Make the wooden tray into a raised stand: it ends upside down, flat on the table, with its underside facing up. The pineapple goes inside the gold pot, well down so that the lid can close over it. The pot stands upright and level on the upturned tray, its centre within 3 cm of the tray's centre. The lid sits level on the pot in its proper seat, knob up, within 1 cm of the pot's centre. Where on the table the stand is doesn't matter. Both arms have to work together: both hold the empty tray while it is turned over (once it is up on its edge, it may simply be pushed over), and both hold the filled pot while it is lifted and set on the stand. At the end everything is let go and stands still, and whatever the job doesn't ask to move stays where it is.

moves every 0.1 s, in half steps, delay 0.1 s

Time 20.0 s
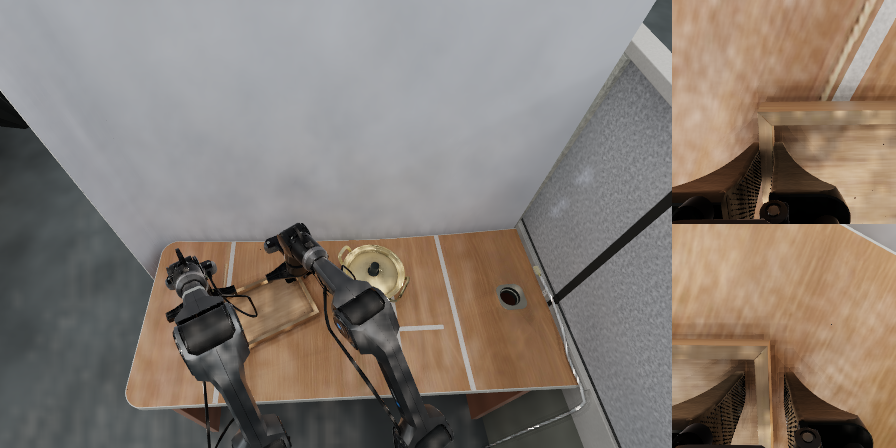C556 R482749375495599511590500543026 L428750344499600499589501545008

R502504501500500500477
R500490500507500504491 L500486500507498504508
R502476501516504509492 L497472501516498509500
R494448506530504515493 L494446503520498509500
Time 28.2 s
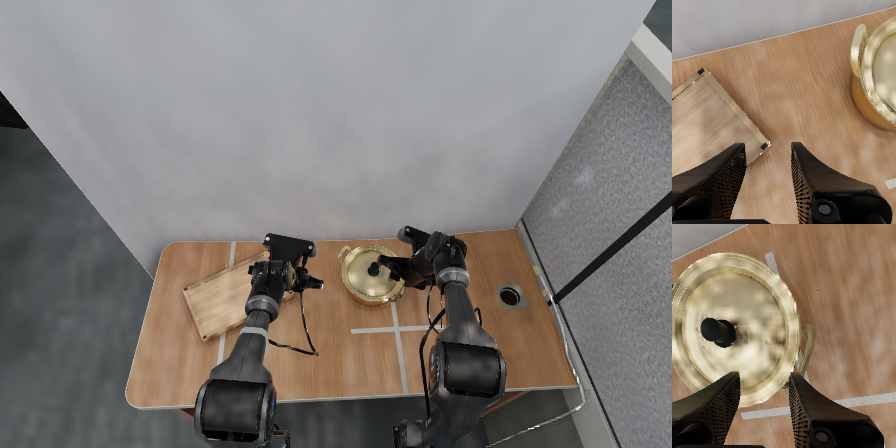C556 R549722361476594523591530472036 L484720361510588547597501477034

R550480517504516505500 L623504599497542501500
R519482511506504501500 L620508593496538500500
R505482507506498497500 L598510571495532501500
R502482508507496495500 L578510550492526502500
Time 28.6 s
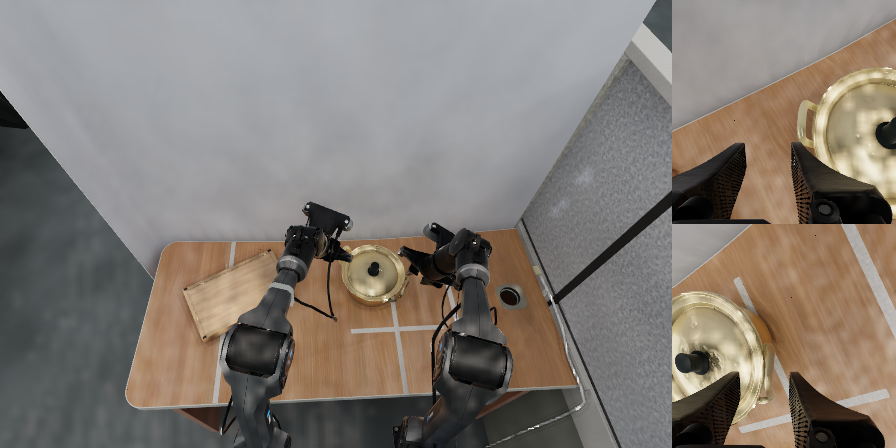C556 R557722363474593524585534461036 L503719382520586547591501458034

R502482508507496495500 L543510518491518504500
R502482508507496495500 L520510498491512504500
R501484505507496495500 L506510485491508504500
R502486504505496496500 L503508483491508504500
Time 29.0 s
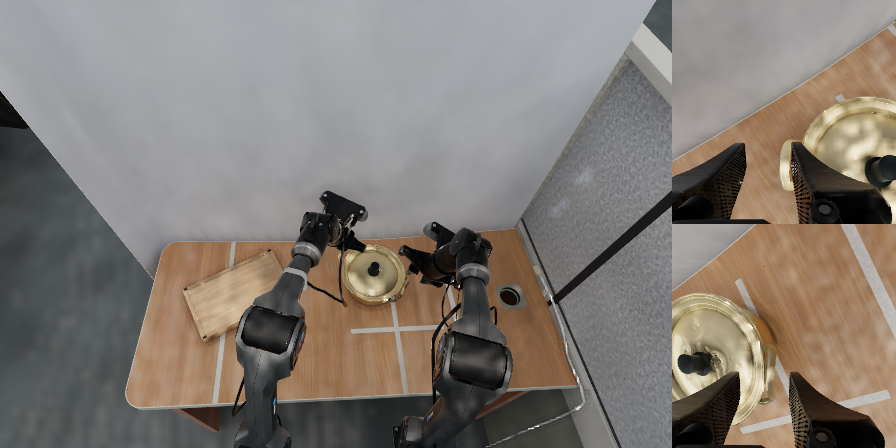C556 R557721364474593525585534461036 L510720388523585546588502453034

R502490501504496498500 L503508483491508504500
R502494501 L503508483491508504500
L503508488492506502500
L502506492496504500500
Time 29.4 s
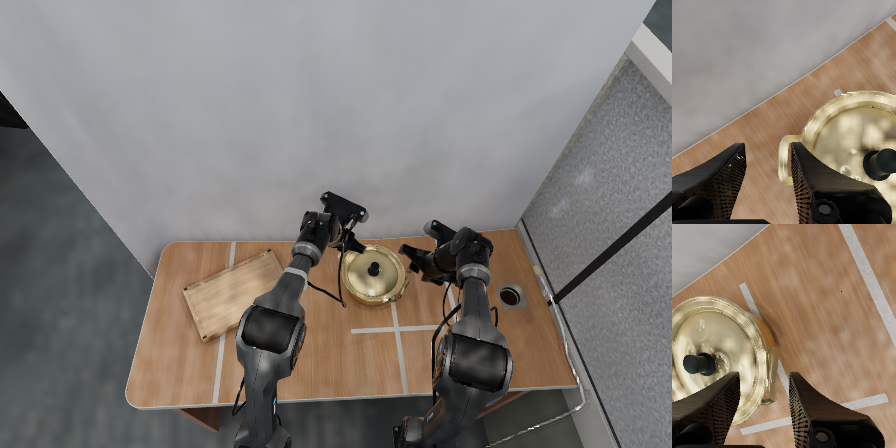C556 R558720364474593527586535463036 L510720387523587544587502451034

L502502497
hold
hold
hold
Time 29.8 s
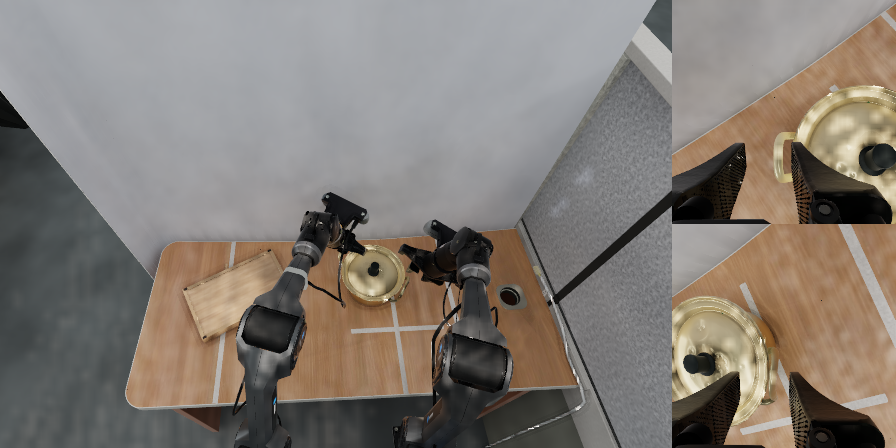C556 R558720364474593527586535463036 L511721386524587542586501449034

hold
R496522500500500500492 L503522499500498500494
R493542500500500500492 L506542501500498500494
R489558498498500499491 L508556502500498500492
R486564504500502500495 L510562503500500500495
R484560507 L508554502
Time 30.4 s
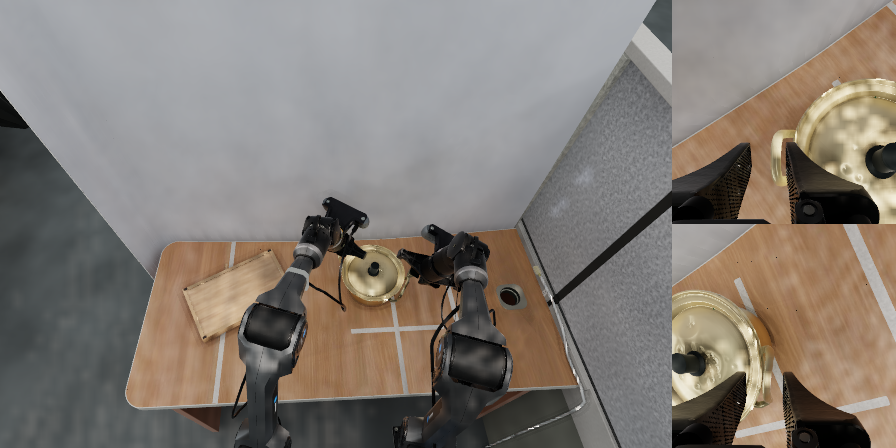C556 R557724363475593526587533464026 L511727385524588541586500450025

R483554509 L507546504
R487538506 L505528503
R490524506 L505516503
R494516503 L503506502
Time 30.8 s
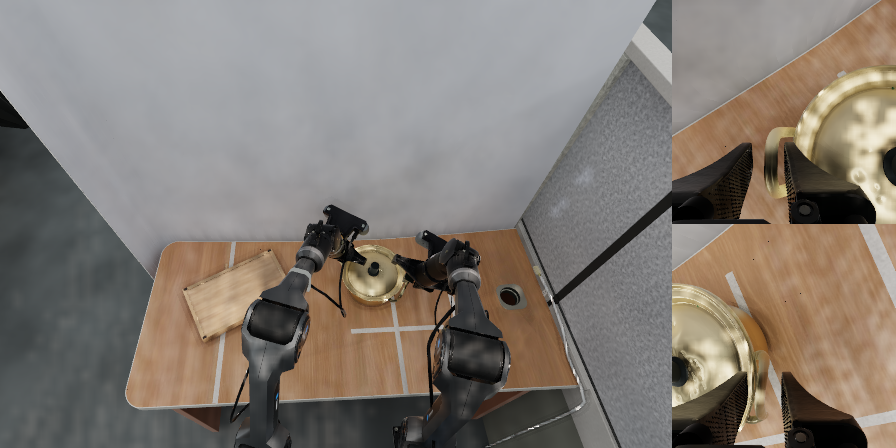C556 R555730364476593526587533464025 L512733385524588541587500450024

R494514503 L503504502
R494514503498502503494 L503506502503500499494
R492514502498502503494 L503506502503500499494
R493512500499502502478 L504504500502500501478
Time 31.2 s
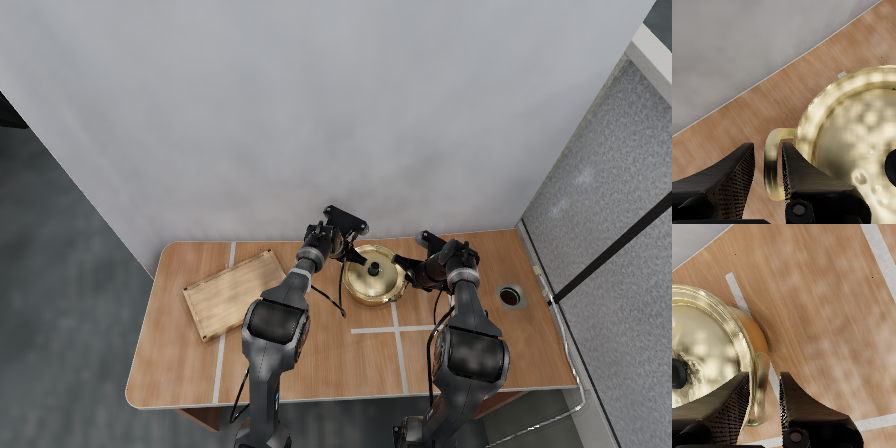C556 R555731364475593526587533464021 L512733386524588541587500450020

R495508501500502500481 L504504500502500501481
R497506501500500500492 L500502500500498500490
R498504499498500499492 L500502500500500500490
R498504499498500499493 L500502500500500500490
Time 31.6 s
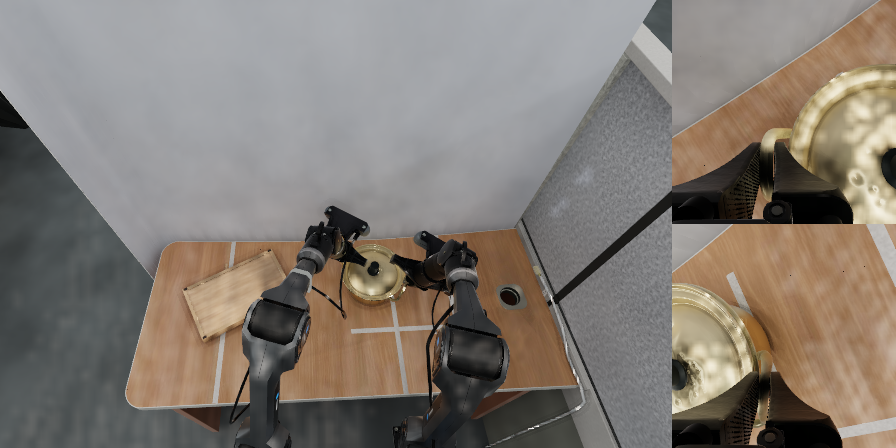C556 R554732365475593527587534463009 L513734386524588542586500449010

R498504499
R498504499
R498504499
R498504499
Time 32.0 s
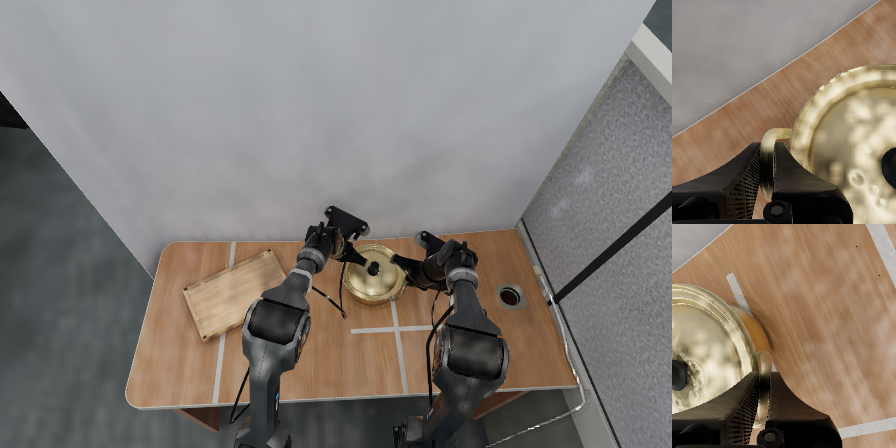C556 R554732365475593527586534463009 L513734386524588542586501449010

R498504499
R498504499
R495482497 L497480501
R492460498 L494458499
R479436497 L480434498
R467412497502496501493 L468412495500498500490
R430420496503492502493 L429420491503494499490
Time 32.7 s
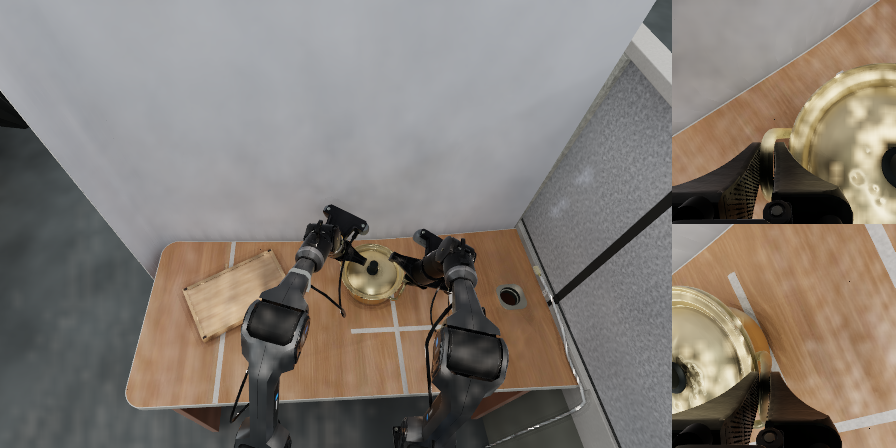C556 R553729365476594525586533461008 L511731385524588541586500450010

R398440496504488500493 L395438485503492499490
R375462492503486499493 L370462480503490499490
R367474490503484499493 L363476476501490498490
R369476491503484499493 L362478478502488497490
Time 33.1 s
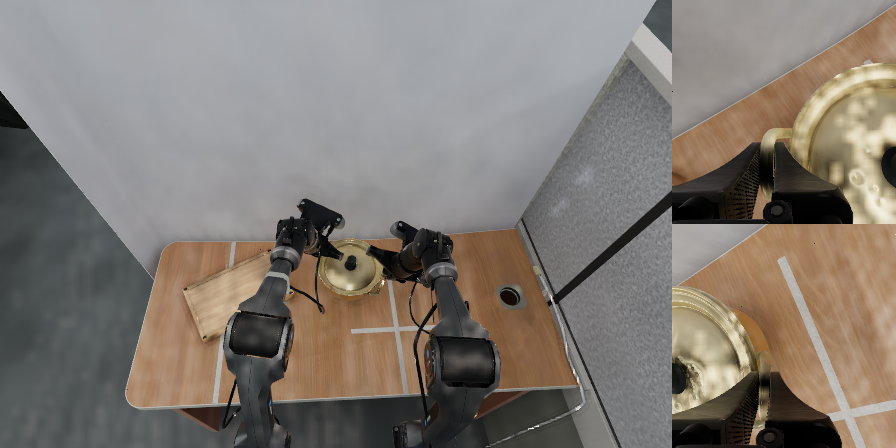C556 R537723364474594524588533465008 L494724383521589542589501454010

R370476494504484500493 L363478481504488498490
R369478495505484499493 L363478481505488496490
R369482495505484499493 L363480481504488498490
R368482497504484498493 L363480481504488498490
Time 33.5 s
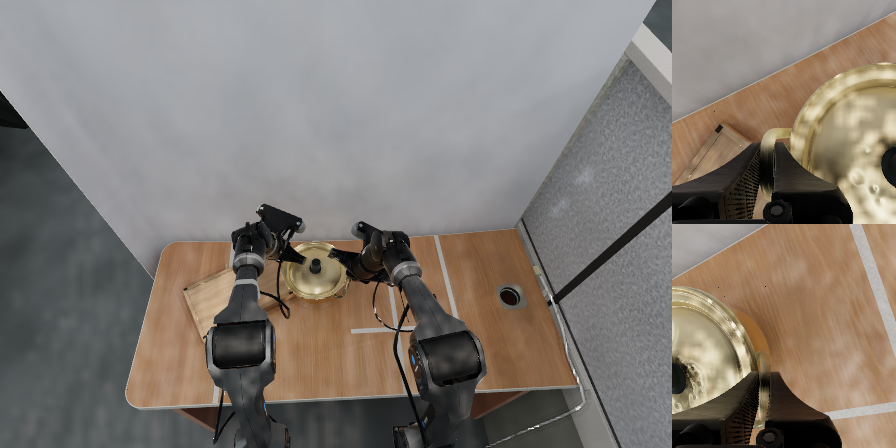C556 R515722363473594522590533470008 L471724379518589543591501459010

R368482497503482499493 L365480482505488496490
R368482497504482498493 L365480482505488496490
R370484494503484499493 L368482481503490495490
R371484492503486499493 L369482482502492497490
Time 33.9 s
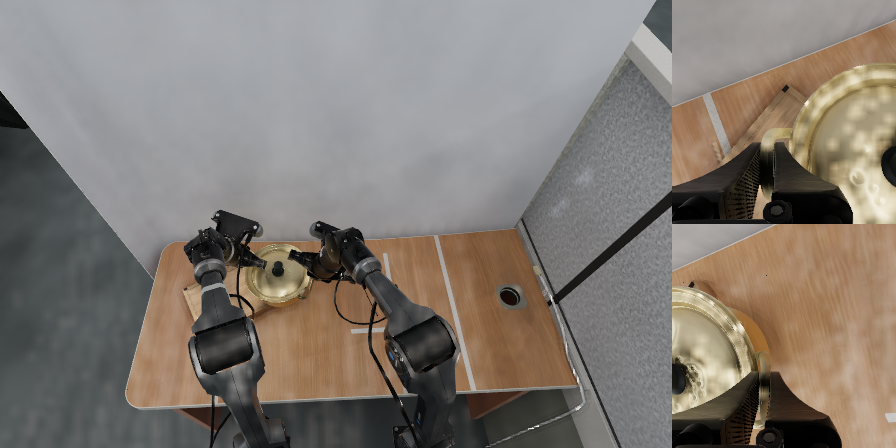C556 R492722363472594521592533478008 L447724375515588545594501467010

R372484493503486499493 L371482483503492495490
R392492495501488498493 L392490486505492496490
R411500494501488498493 L412500488505494496490
R452510495501494498493 L452510495505496496490
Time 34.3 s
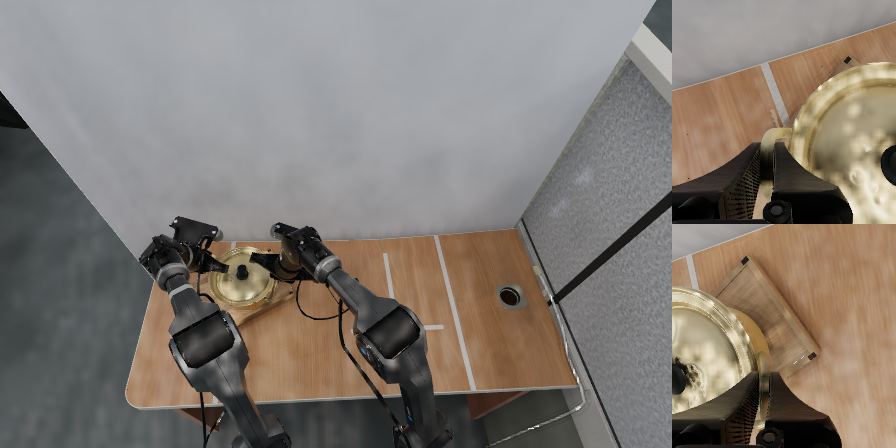C556 R471724362470594519593533484008 L425725371512588545596501473010

R483516497 L483514502
R499506502 L500502507505502496490
R502504501 L503498506
R503504499 L503498506
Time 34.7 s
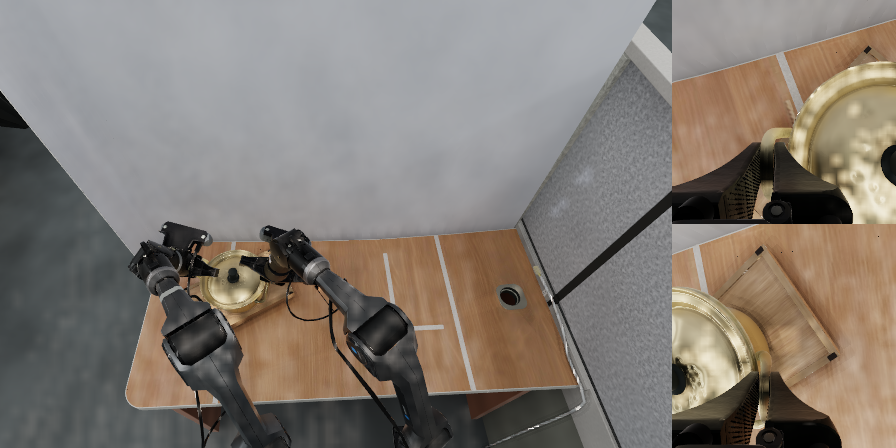C556 R467726362470594519593533485008 L421728371512588546596500474010

R503504499 L503500506
R501504498501496498514 L503500506502500497514
R501504498501496498512 L504500505502500497509
R508490498501498498510 L502482504502500497507
R515466502 L502462501
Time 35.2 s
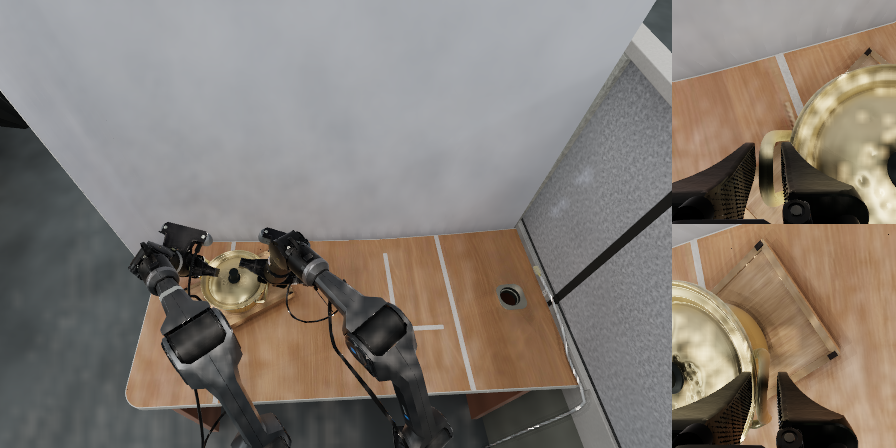C556 R467727361471594519594532486019 L421729371514587547597499474019

R530440501502500501510 L495436501503502502509
R542418499503500502510 L493416500507502504509
R544410500507500504512 L489414498506502506512
R544416505506502506508 L485420494505502507508
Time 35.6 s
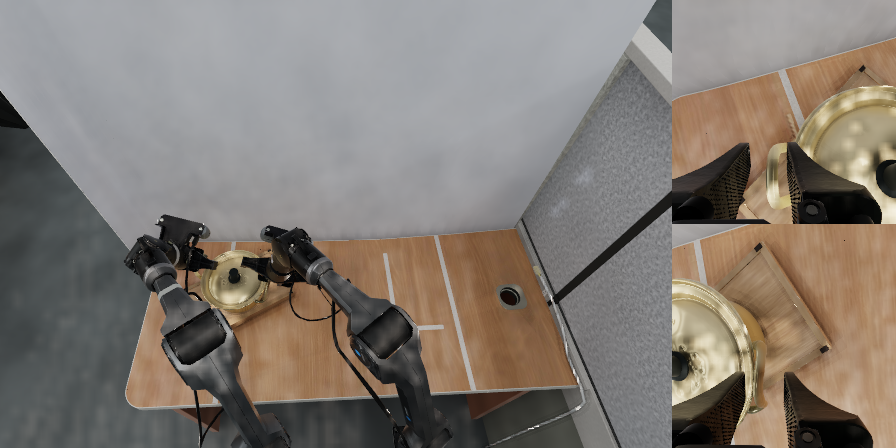C556 R470722360471594518594532488030 L421722374514586550597500474029

R530442504504502505500 L489446491503502506500
R520462502 L493468489
R511474502 L495482488
R507478500 L495484488
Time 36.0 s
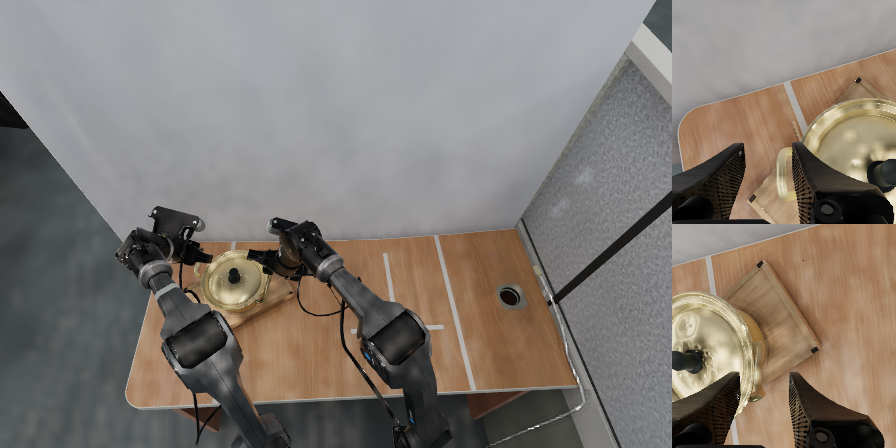C556 R473715361470593521594533489036 L420715374513585552597501474035

R509478501 L495484488
R509478501 L497484489
R506480501 L496486491
R503486502 L499490495
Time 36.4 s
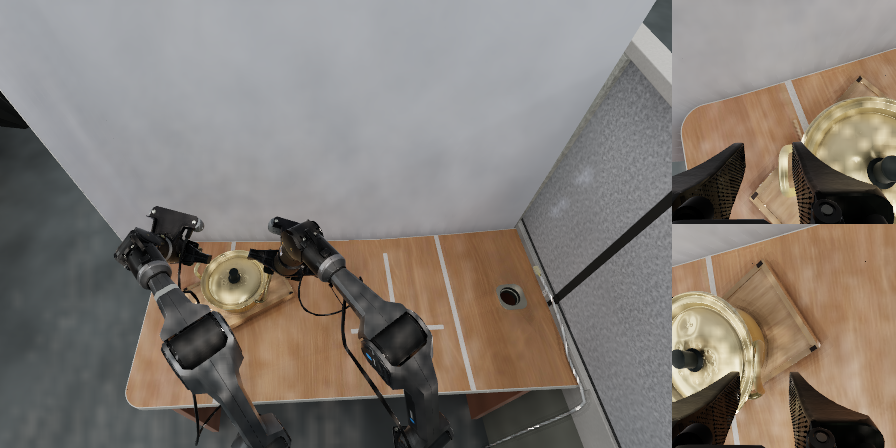C556 R474714361469593520593533488036 L419714374512585552597502474035

R502492501 L499494497
hold
hold
hold
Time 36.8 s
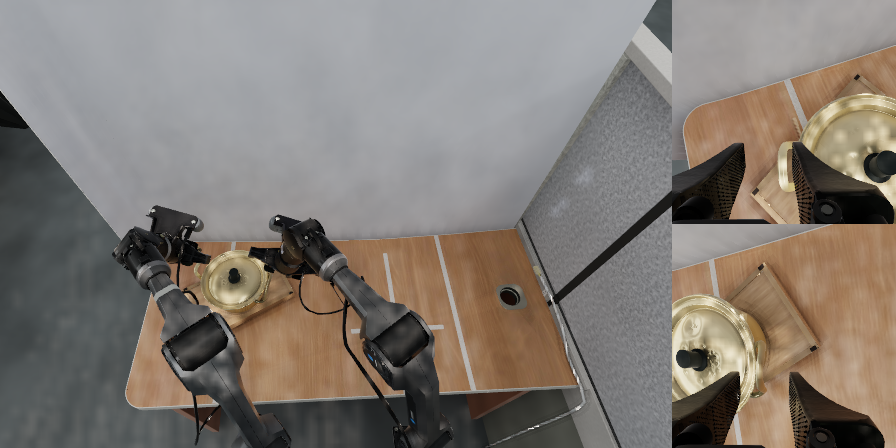C556 R474713361469593521593534488036 L419713373512585551596503473035

hold
hold
hold
hold
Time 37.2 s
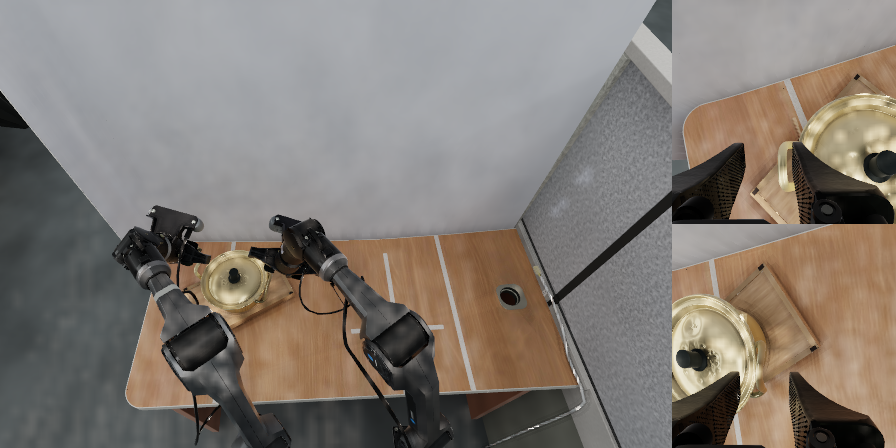C556 R474713361469593521593534488036 L419713373512585551596503473035

hold
hold
hold
hold
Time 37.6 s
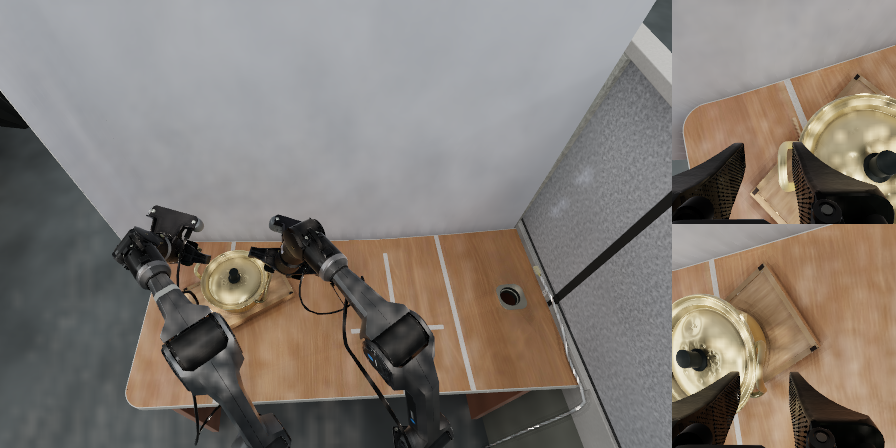C556 R474713361469593521593534488036 L419713373512585551596503473035

hold
hold
hold
hold
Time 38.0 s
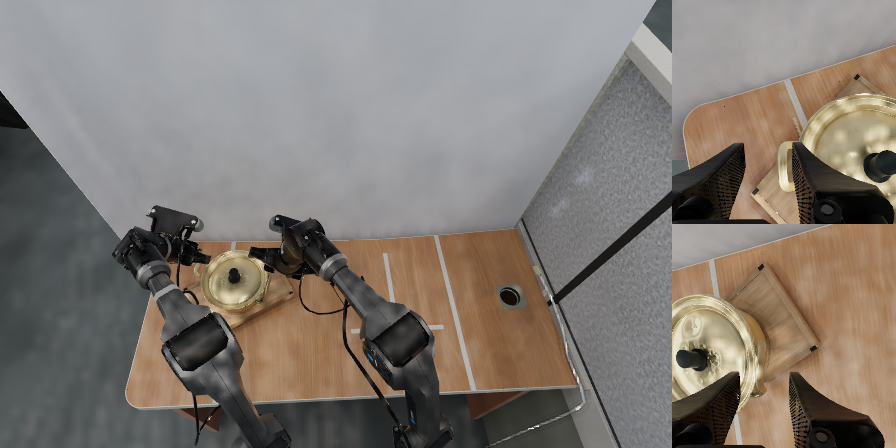C556 R474713361469593521593534488036 L419713373512585551596503473035

done
